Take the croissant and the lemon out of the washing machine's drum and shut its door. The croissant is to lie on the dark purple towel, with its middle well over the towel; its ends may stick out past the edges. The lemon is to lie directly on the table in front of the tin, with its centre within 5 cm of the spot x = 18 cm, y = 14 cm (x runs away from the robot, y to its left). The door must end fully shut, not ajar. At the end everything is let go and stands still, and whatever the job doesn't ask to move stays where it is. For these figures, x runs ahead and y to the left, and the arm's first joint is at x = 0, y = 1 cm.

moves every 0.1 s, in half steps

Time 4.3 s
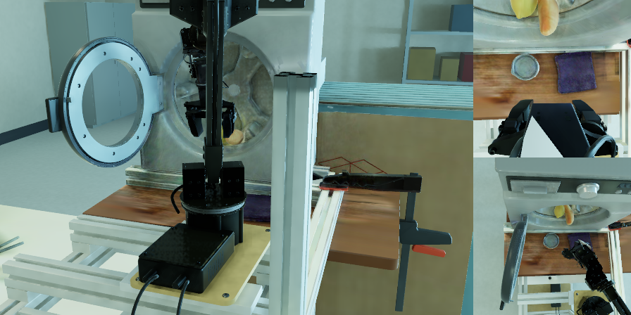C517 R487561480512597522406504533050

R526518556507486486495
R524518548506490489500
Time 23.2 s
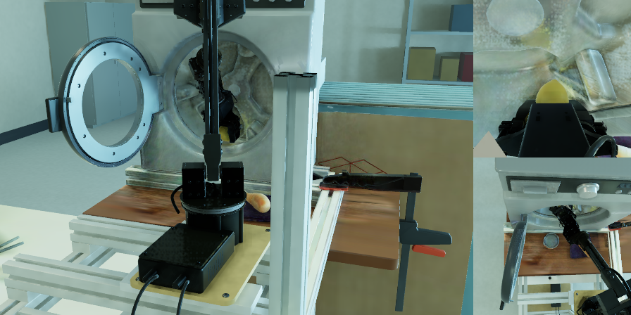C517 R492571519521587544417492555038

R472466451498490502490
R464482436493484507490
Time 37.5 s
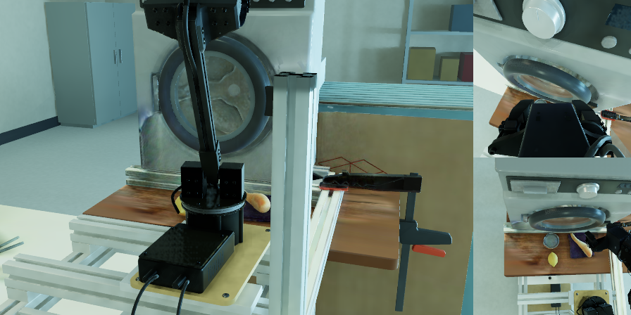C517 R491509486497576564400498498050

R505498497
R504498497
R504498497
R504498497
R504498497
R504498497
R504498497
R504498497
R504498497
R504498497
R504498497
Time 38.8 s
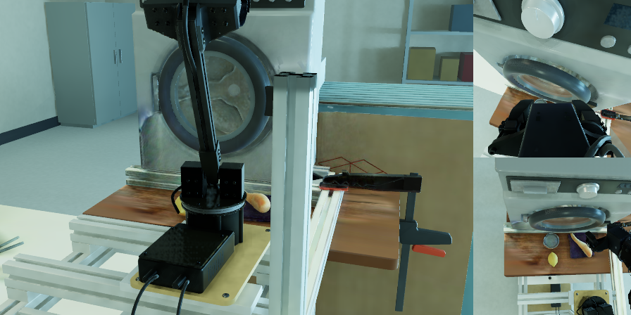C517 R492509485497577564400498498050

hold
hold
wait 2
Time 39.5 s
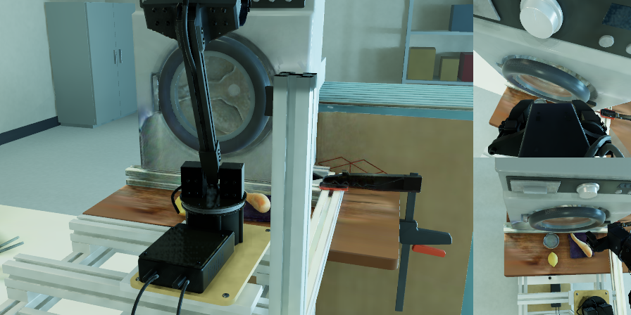C517 R492508485498577564400498499050

done
